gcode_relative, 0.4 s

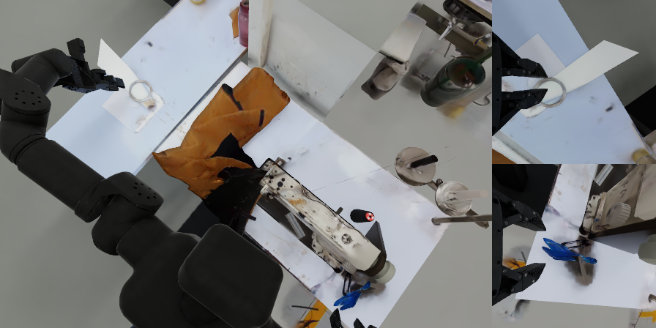R 137 -449 69, 40 11 -91, 26 -96 0, 68. L 227 751 84, 35 7 -93, 77 -58 25, 25. Camera 169 36 1076, 15 12 -98, 65 -76 0

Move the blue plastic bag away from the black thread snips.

T1 G91 G1 X15.4 Y0.5 Z-23.6 A-0.2 B0.1 C0.7 S68.3
T2 G91 G1 X0.0 Y0.0 Z0.0 A0.0 B0.0 C0.0 S25.8
